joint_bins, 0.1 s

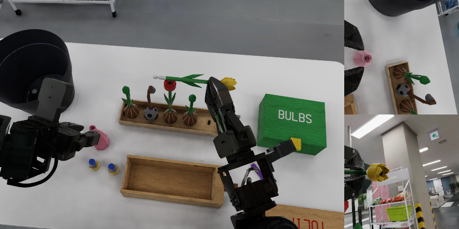R joints 11 -4 5 -109 -105 20 5, 513 -78 253, 89 41 21, 10 26 -96, 8. L joints -21 60 -28 -125 106 55 57, 419 214 129, 51 -13 -85, -25 -97 -1, 32. Camera 151 -25 831, 43 4 -90, 10 -100 0

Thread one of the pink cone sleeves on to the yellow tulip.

128 128 128 128 128 128 128 10 128 126 127 130 125 128 126 86
